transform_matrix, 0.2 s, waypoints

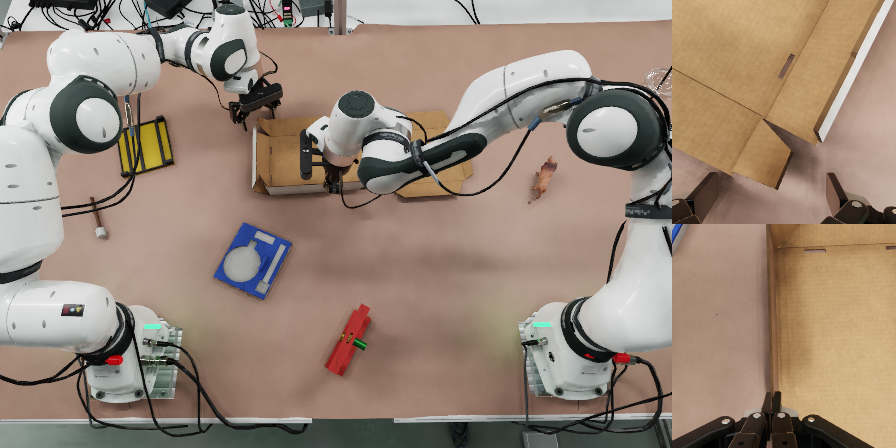R 390 46 48, -1 21 -98, 100 3 -1, 4. L 617 260 4, -23 0 -97, -52 85 12, 89. Camera -91 14 1037, 34 1 -94, 0 -100 -1
right matrix: -0.031 0.999 -0.013 0.390 0.977 0.033 0.211 0.046 0.211 -0.006 -0.977 0.048; gripper: 0.004
left matrix: -0.824 -0.516 -0.233 0.617 -0.530 0.848 -0.002 0.260 0.199 0.122 -0.972 0.004; gripper: 0.089

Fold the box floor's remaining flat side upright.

right matrix: -0.035 0.999 -0.014 0.390 0.978 0.037 0.207 0.046 0.207 -0.006 -0.978 0.048; gripper: 0.000
left matrix: -0.821 -0.526 -0.221 0.601 -0.536 0.844 -0.016 0.260 0.195 0.105 -0.975 0.006
